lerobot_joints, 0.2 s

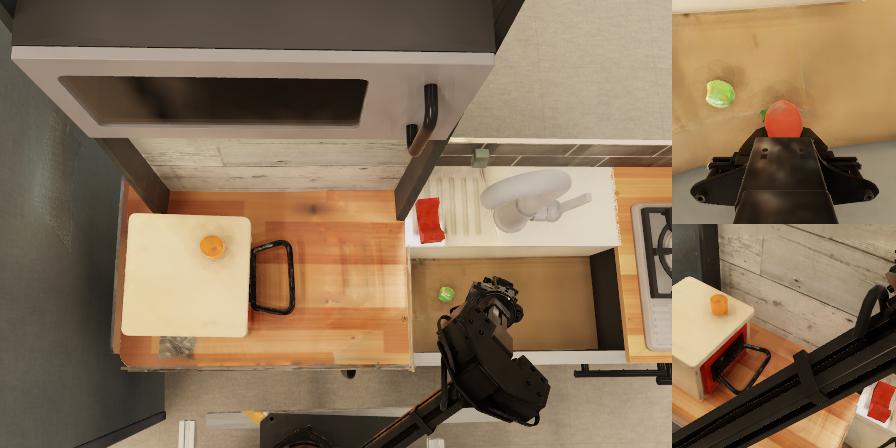R joints -47 51 15 -25 24 -22, 200 -269 70, -12 -16 -98, -5 -98 17, 27. Camera 151 0 997, 21 -5 -98, 0 -100 5
{"j1.pos": -47.3, "j2.pos": 50.9, "j3.pos": 14.9, "j4.pos": -24.9, "j5.pos": 24.2, "j6.pos": -21.5, "grip.pos": 52}

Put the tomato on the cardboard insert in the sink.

{"j1.pos": -47.4, "j2.pos": 51.3, "j3.pos": 14.2, "j4.pos": -25.3, "j5.pos": 24.0, "j6.pos": -21.4, "grip.pos": 0}
